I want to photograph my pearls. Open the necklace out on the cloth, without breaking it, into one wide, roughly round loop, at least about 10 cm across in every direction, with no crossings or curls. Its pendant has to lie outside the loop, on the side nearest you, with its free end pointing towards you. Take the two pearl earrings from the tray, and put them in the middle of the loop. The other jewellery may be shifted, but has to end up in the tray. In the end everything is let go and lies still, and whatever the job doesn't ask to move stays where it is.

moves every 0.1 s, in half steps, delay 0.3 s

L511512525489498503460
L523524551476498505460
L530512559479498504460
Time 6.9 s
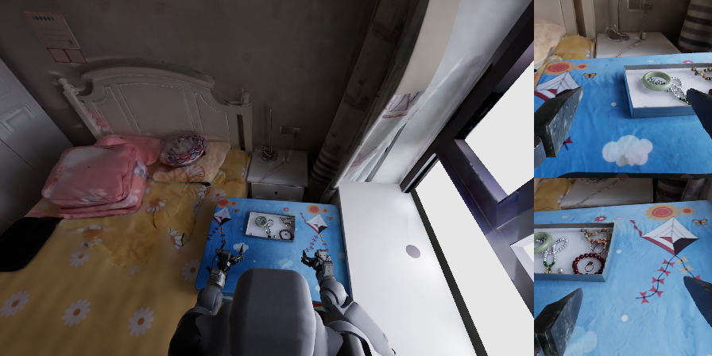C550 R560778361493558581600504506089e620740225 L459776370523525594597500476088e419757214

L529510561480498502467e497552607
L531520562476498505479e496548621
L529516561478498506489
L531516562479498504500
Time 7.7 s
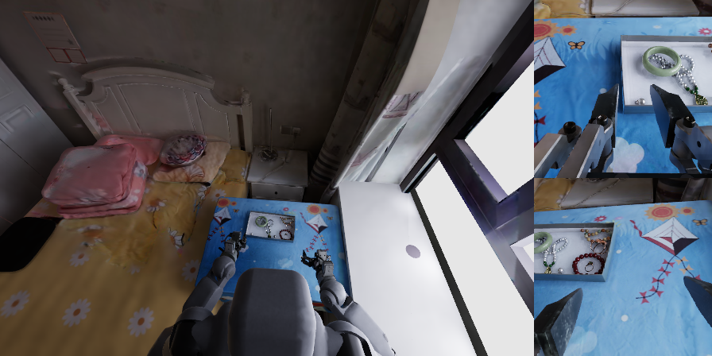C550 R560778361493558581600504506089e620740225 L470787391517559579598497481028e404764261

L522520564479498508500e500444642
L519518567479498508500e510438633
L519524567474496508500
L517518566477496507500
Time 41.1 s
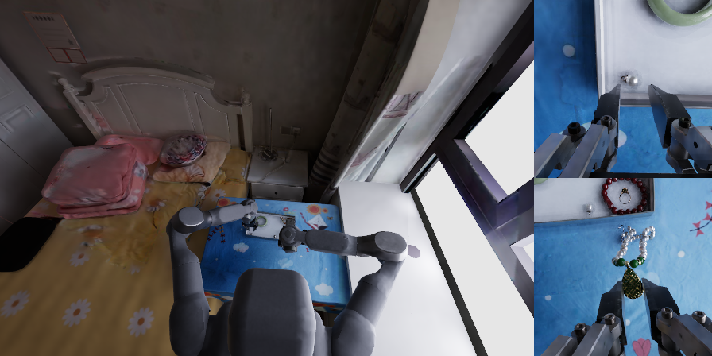C550 R527784363502597524599500490019e609684321 L478809402501599511599500486025e420684345

R495576418483502502500e501560494
R496576421488500500500e501564491
R495576423493500500500
R495574425
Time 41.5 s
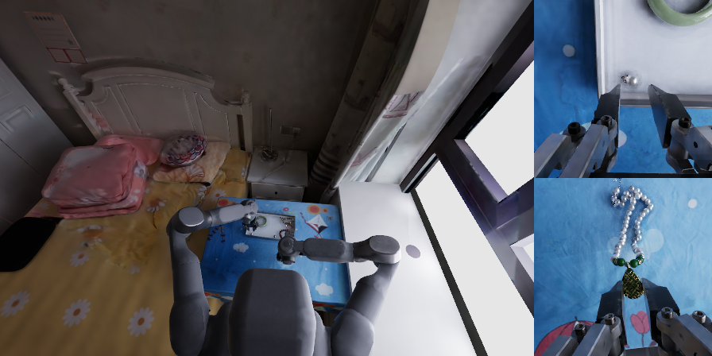C550 R526798348501599513599500488019e609694321 L478809402501599511599500486025e420684345

R496574428
R497558438
R497544445
R497532459
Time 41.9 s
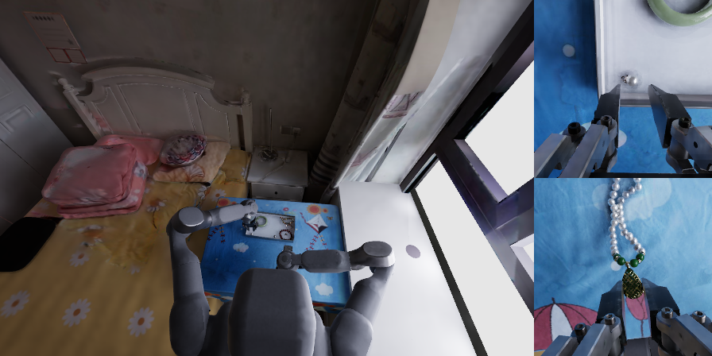C550 R525812335501599510599500487019e609704320 L478809402501599511599500486025e420684345

R497528466
R498516476
R498506483
R500500493
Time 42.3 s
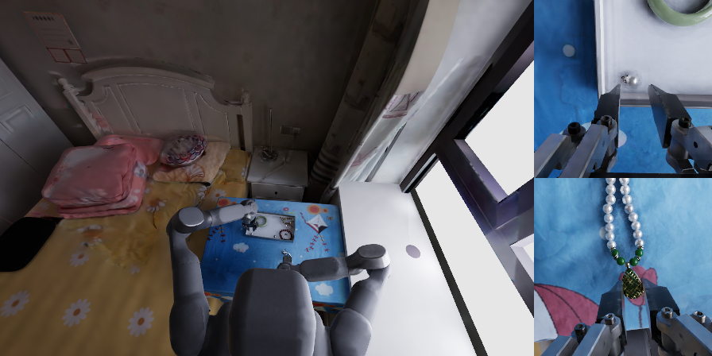C550 R524821326501600509599500487019e607710319 L478809402501599511599500486025e420684345

hold
hold
hold
R501500498498500499514
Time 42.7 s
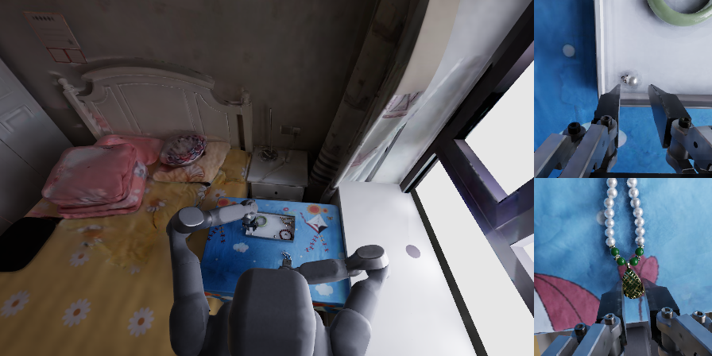C550 R524821324501600509599500488019e607711319 L478809402501599511599500486025e420684345

R501498498498500499512
R499484502500500500509
R499470502
R502466529509500501470
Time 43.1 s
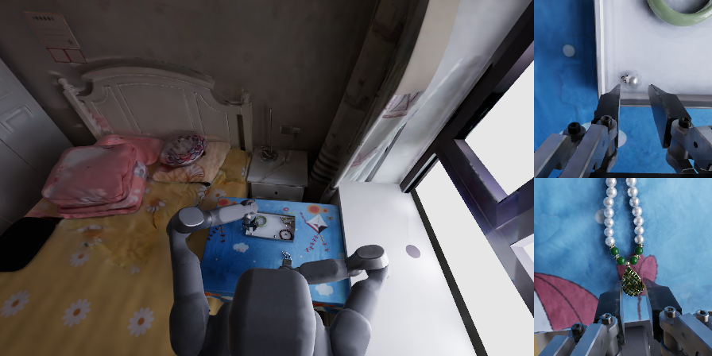C550 R524821323501600508599500488024e607711319 L478809402501599511599500486025e420684345

R506470557519498500470
R513482591532498498479
R518494611538496495500
R515524585525498496500
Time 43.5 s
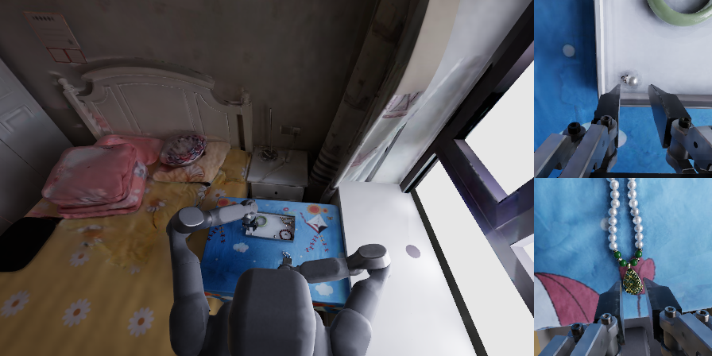C550 R524817327501599512599500488012e607709320 L478809402501599511599500486025e420684345

R509548556513498498500
R509546524504500498522
R507532504501500498522
R501514498500500500540
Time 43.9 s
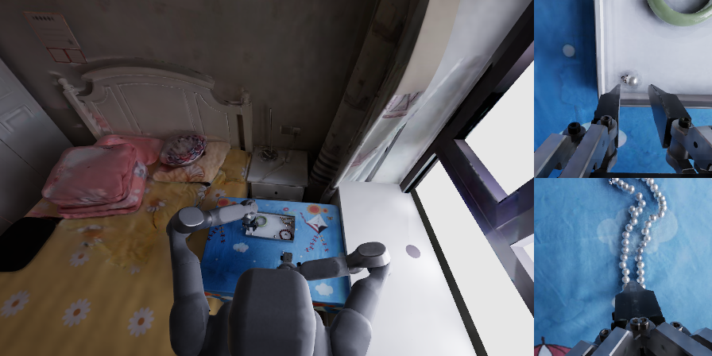C550 R526817346502594533600501491000e607707321 L478809402501599511599500486025e420684345

R504508493498500499529
R502502497500500500540
R504500498500500500528
R504504500500502500540
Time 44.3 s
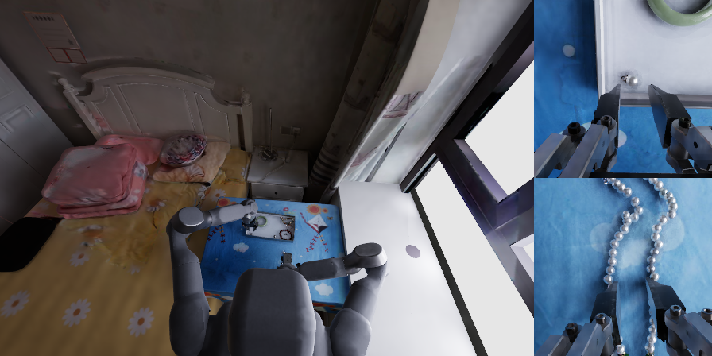C550 R527822347503594534600500491038e606710321 L478809402501599511599500486025e420684345

R503506502500502500528e497492505
R503506502500500500518e497492505
R503504502500500500506
R503496506500500500460
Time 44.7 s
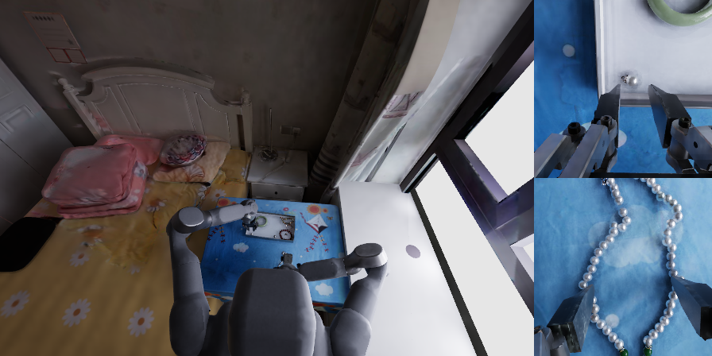C550 R527823347503594534600500491076e606710321 L478809402501599511599500486025e420684345

R503490511500500500460
R506490529500500500460
R508494542500500500460
R512498551500502500467
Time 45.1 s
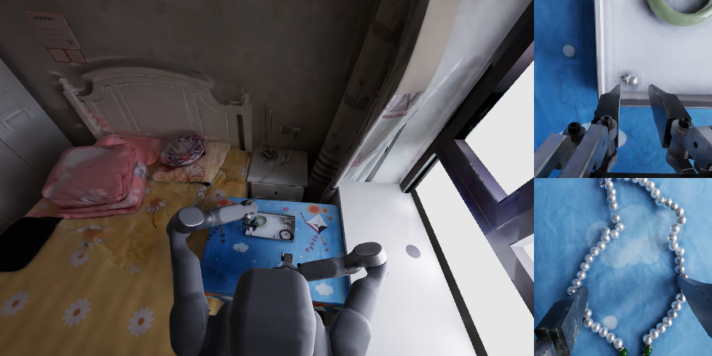C550 R528823347503594534600500491070e606708321 L478809402501599511599500486025e420684345

R512498551500502500478
R511498548502502501515
R509498545502502501522
R505502526500502500540
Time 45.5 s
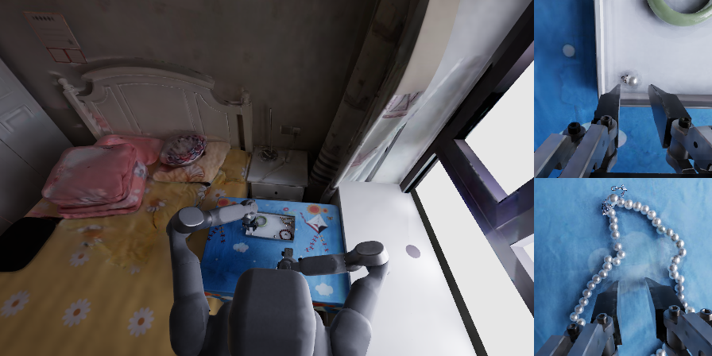C550 R529822354503594533600500492021e606706321 L478809402501599511599500486025e420684345

R499502513500502500530e499512497
R494504503500500500540e498514499
R495506501500500500532
R496506502500500500521
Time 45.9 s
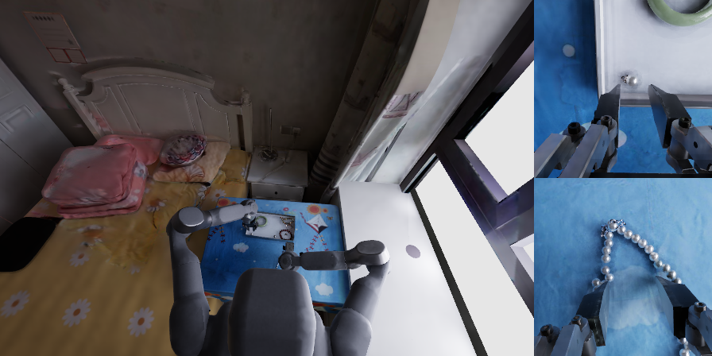C550 R530822361503594534600500491050e606706322 L478809402501599511599500486025e420684345

R495506504500500500509
R497498498500500500464
R497490494500500500463
R496490472500500500470
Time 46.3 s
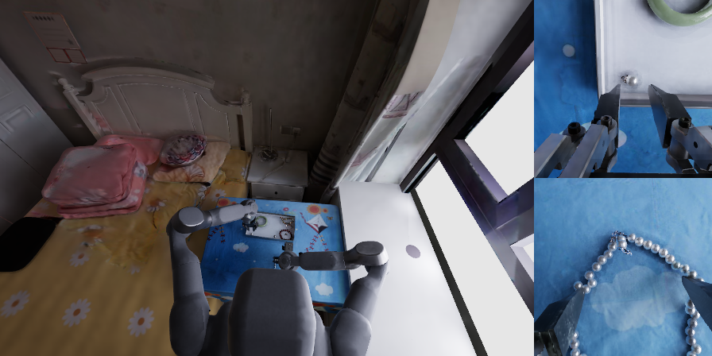C550 R529823361503594533600500491087e606707321 L478809402501599511599500486025e420684345

R496494456502502501489
R496500444500500500516
R494504443497498501518
R486506469499500502533e498520496
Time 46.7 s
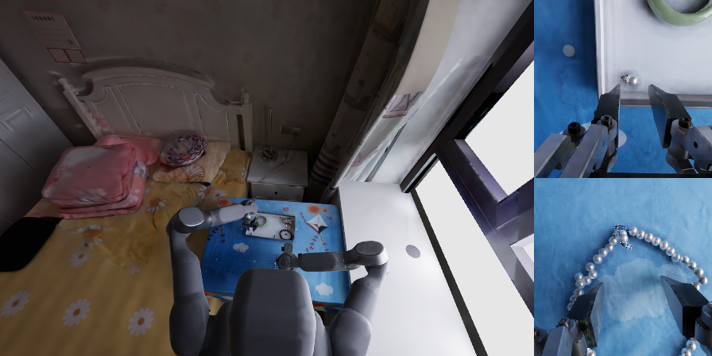C550 R528822358503594534600500491052e606708321 L478809402501599511599500486025e420684345

R483510490500500500524e486520504
R477512503500500500516
R478510506500500500505
R505506503
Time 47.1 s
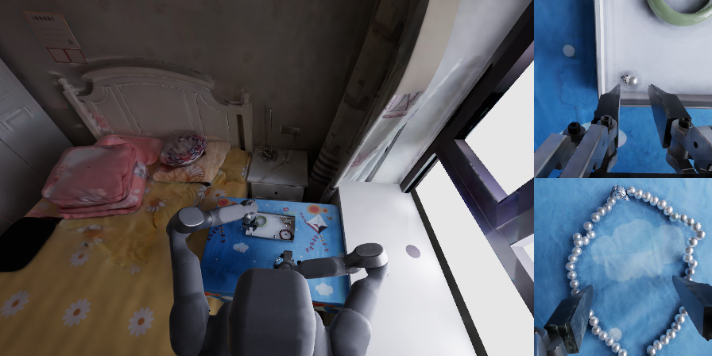C550 R527822350503594534600500491078e606710321 L478809402501599511599500486025e420684345

R529502498
R543502498
R542500499
R527496497
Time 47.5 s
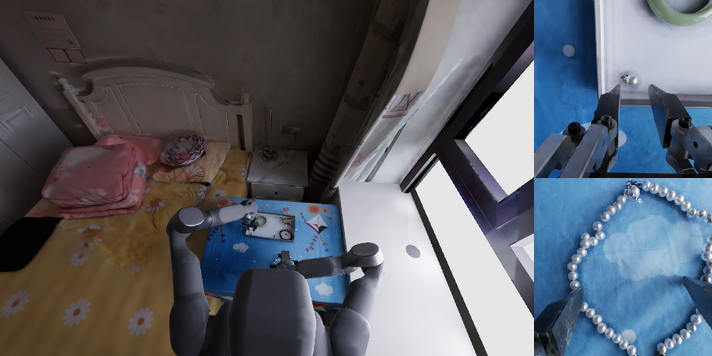C550 R525824351502594534600501491088e604711321 L478809402501599511599500486025e420684345

R513494498
R496452502
R494414503
R480378511
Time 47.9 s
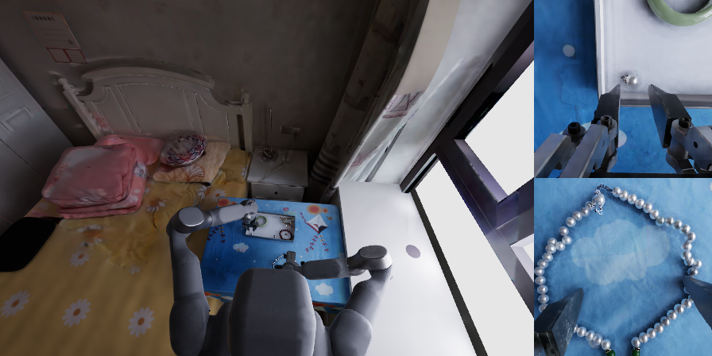C550 R531824350503594534600500491088e609708318 L478809402501599511599500486025e420684345

R473364510e511450502
R480410511e506472501
R489466510
R502500501
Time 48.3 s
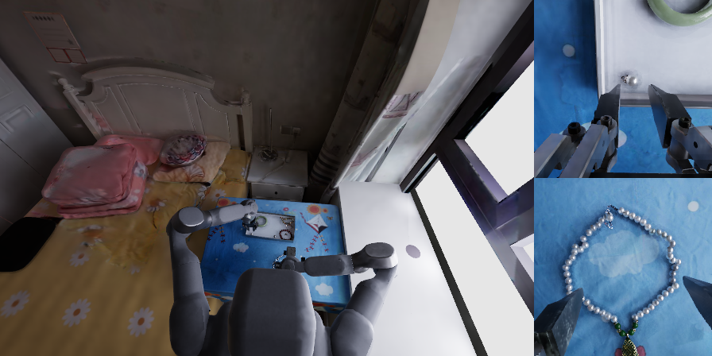C550 R530807349504595532600499491088e611702318 L478809402501599511599500486025e420684345

hold
hold
R504524521500500500460
R507550544500500500460
R513564552498502499462
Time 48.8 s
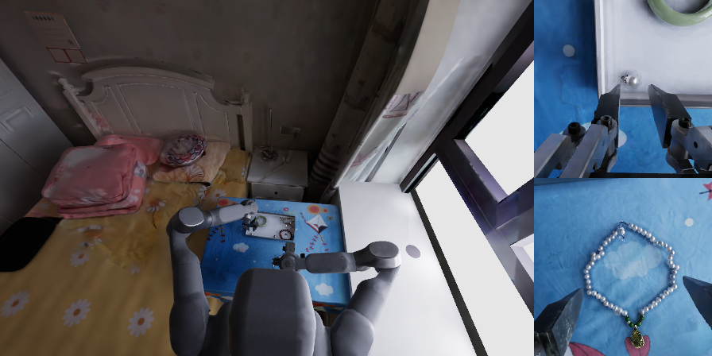C550 R528799351503594534600500491088e612700318 L478809402501599511599500486025e420684345

R514564550498502499481
R511570541501502498493
R509578533
R504564514
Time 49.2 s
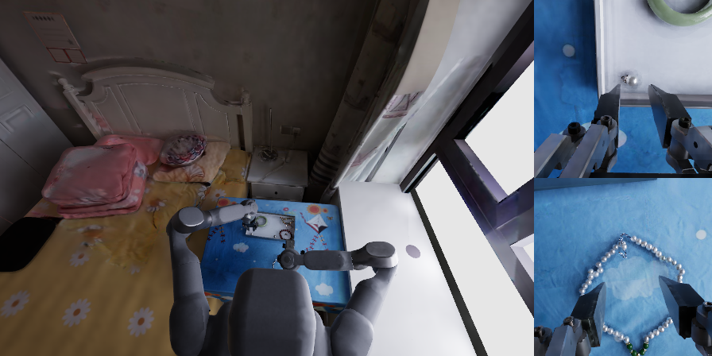C550 R529808359502594534600501491046e610702319 L478809402501599511599500486025e420684345

R505544508
R499522513498500499517
R499510521498500499517
R499502518500500500532e498508499
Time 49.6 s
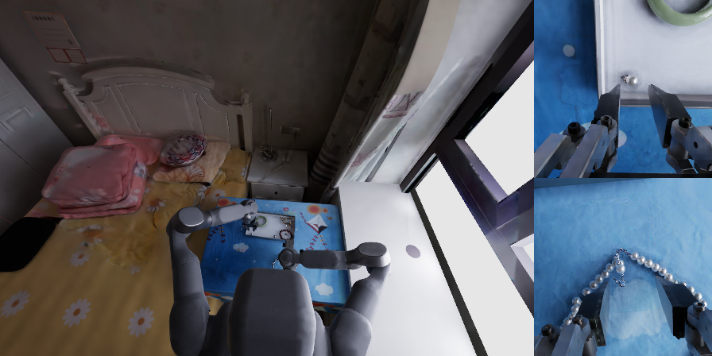C550 R530820364503594534600500491043e607708320 L478809402501599511599500486025e420684345

R499502509502500501523e502508497
R501504503499500502515
R501502503500500500505
R503484499
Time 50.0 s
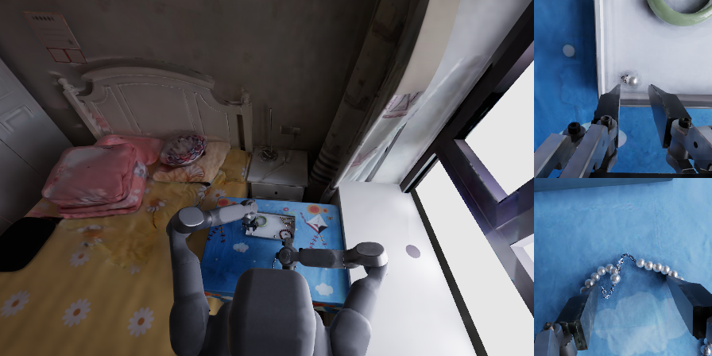C550 R530823367503594534600500491068e606709321 L478809402501599511599500486025e420684345

R503466495
R515438486502498501500
R531422479503494502500
R567424465508482502500e593458418
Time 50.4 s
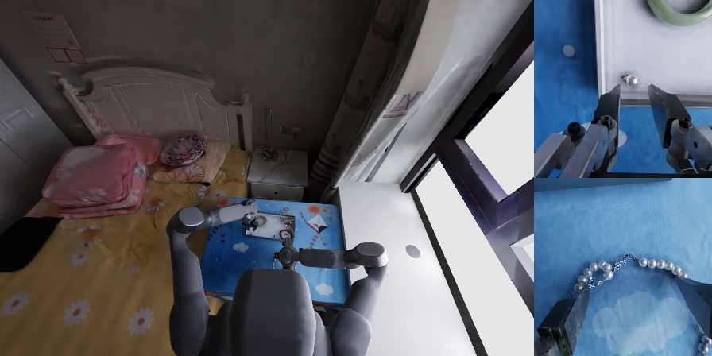C550 R530820366503594533600500491078e609707319 L478809402501599511599500486025e420684345

R598434456511474502500e618458375
R615442442511476502500
R614442444511474502500
R615442442511474502500
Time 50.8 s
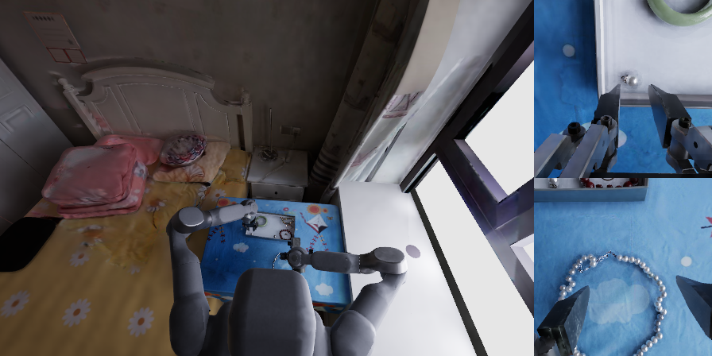C550 R539808362499593538600501502078e619701309 L478809402501599511599500486025e420684345

R619442444511476502500
R574466465506490501500
R530488488
hold
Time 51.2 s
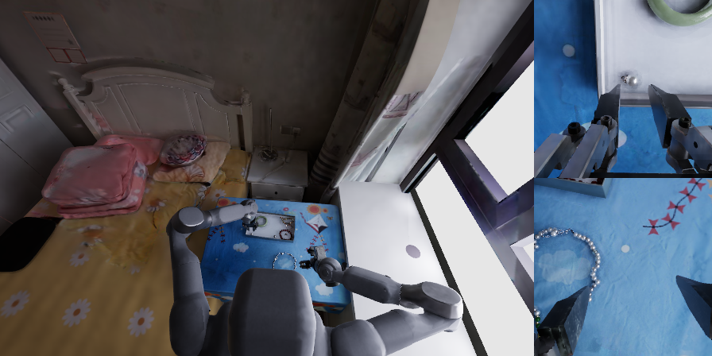C550 R560796352489589544597500524078e638692276 L478809402501599511599500486025e420684345

hold
hold
hold
L497526498
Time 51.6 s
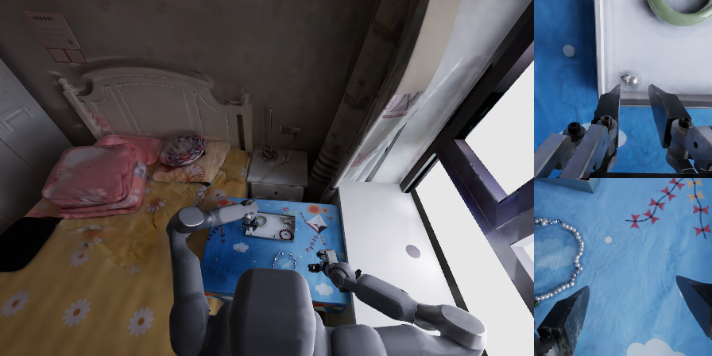C550 R567793348488588545597500525078e641690261 L478809402501599511599500486025e421685345

L495554497
L494558494
L498546496
L499526502e500530500
L500518500e498526499
L500508500498500499495
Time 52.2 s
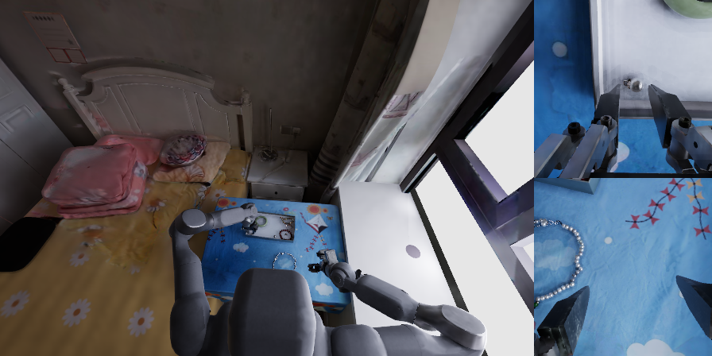C550 R567793348488588545597500525078e641690260 L477817402501599511599500486025e421689345

L500504500500500500495
L500504500499500502495
L498504499499500502495
L498502499500500500495
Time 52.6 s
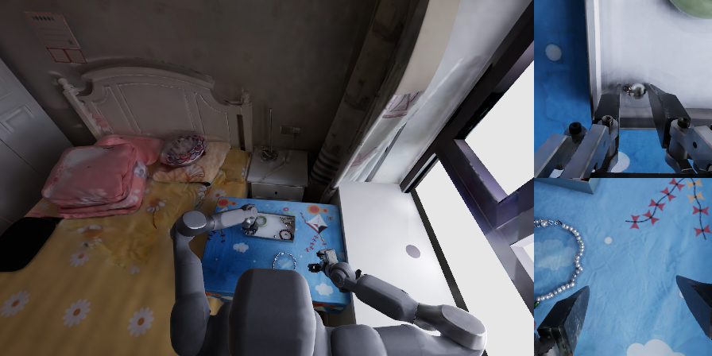C550 R567793348488588545597500525078e641690260 L477820402502599511599500486022e421692345

L498502499500500500495
L498502499500500500495
L498502499500500500495
L498502499500500500495
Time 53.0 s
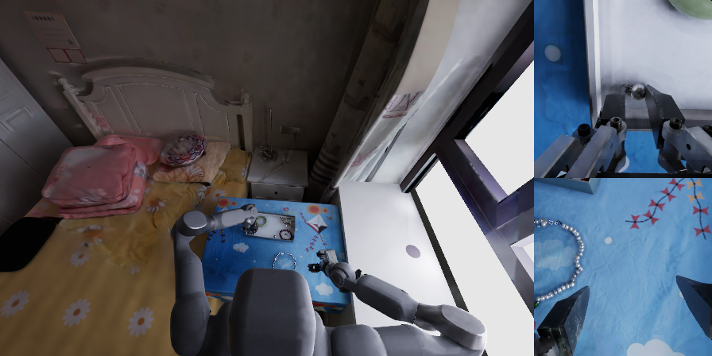C550 R567793348488588545597500525078e641690260 L477820402501599510599500486018e422692345

L498480499500500500508
L501456498
L502440504
L505438503
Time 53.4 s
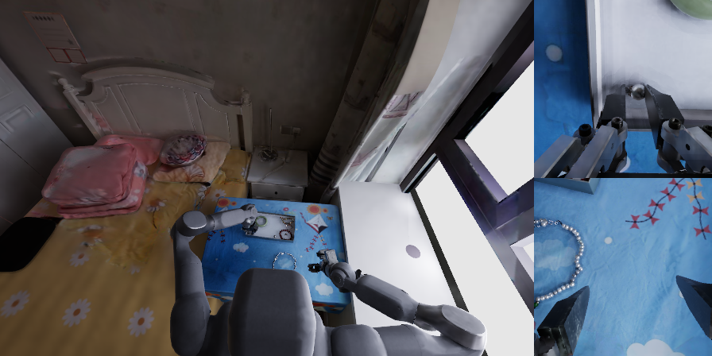C550 R567793348488588545597500525078e641690260 L477820402501599510599500486018e421691345

L502464501
L502486501e492504498
Le494510499
L502502497
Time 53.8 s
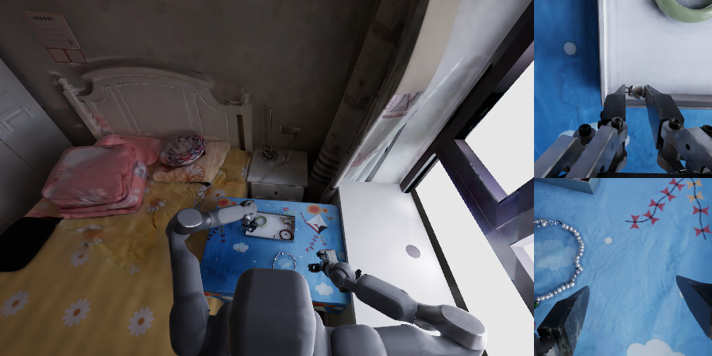C550 R567793348488588545597500525078e641690260 L477809402501599511599500486018e419686344

hold
hold
hold
hold
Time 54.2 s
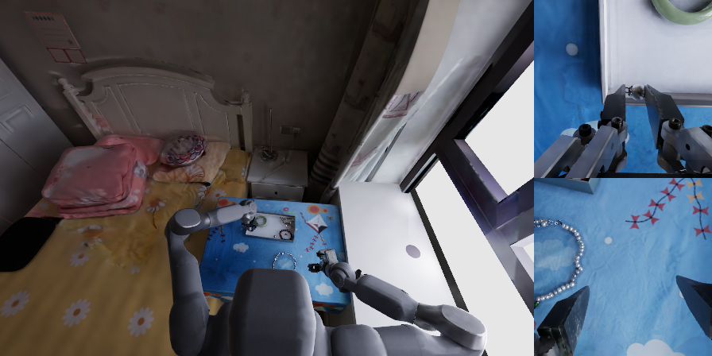C550 R567793348488588545597500525078e641690260 L477809402501599510599500486018e418686344

L540492468503512499500
L578482435506522497500
L606480411508530495500
L602484409509532496500
L600494408508532498500e521514508
L600502408506532497500e527524509
L604510406506532494500
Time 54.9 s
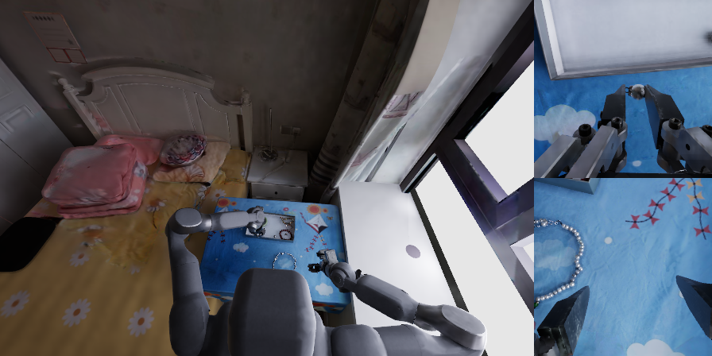C550 R567793348488588545597500525078e641690260 L491807390505599515596500472018e419685344

L599512407508532495500
L590522414506524497500
L583530421504518498500
L573544431501510498500e548576505
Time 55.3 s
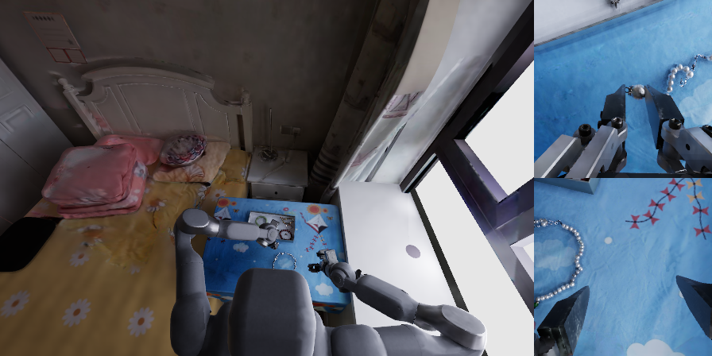C550 R567793348488588545597500525078e641690260 L511807374511597520587500451018e426688346

L564552438e543594498
L541548457
L524536479
L505524503e498540492
